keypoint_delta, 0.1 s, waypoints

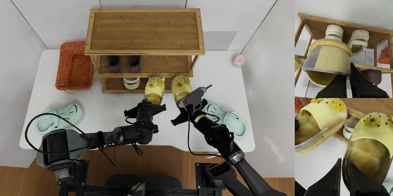R 127 790 282, -42 65 63, 84 1 55, 7. L -16 796 296, 0 67 74, -98 12 -12, 5. Camera 1021, -1 93 37, 100 1 0

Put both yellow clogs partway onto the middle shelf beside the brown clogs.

R506477525502507491489509484 L502478525502502498491502498
